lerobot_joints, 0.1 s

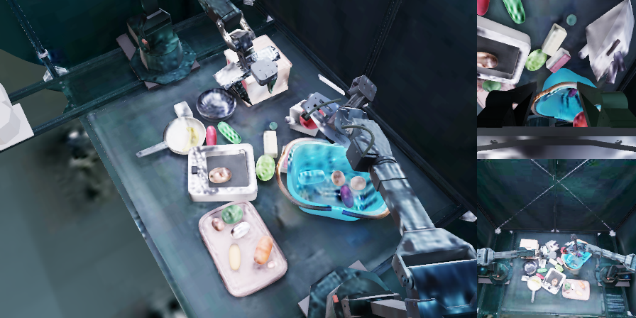R joints -27 -16 32 15 29 32, 148 -88 219, 19 69 -70, -44 70 57, 50. L joints 10 -2 15 5 51 11, 88 50 203, 13 -43 -89, 99 -2 16, 55. Camera -302 -458 957, 28 43 -86, 84 -54 0
{"right_j1.pos": -26.6, "right_j2.pos": -16.1, "right_j3.pos": 31.9, "right_j4.pos": 15.3, "right_j5.pos": 29.4, "right_j6.pos": 32.2, "right_grip.pos": 91, "left_j1.pos": 10.2, "left_j2.pos": -2.4, "left_j3.pos": 14.7, "left_j4.pos": 4.7, "left_j5.pos": 51.0, "left_j6.pos": 10.6, "left_grip.pos": 100}

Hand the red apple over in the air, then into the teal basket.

{"right_j1.pos": -29.5, "right_j2.pos": -15.9, "right_j3.pos": 26.6, "right_j4.pos": 11.3, "right_j5.pos": 48.4, "right_j6.pos": 25.5, "right_grip.pos": 14, "left_j1.pos": 8.7, "left_j2.pos": 2.7, "left_j3.pos": 13.2, "left_j4.pos": -0.3, "left_j5.pos": 63.0, "left_j6.pos": 5.9, "left_grip.pos": 100}
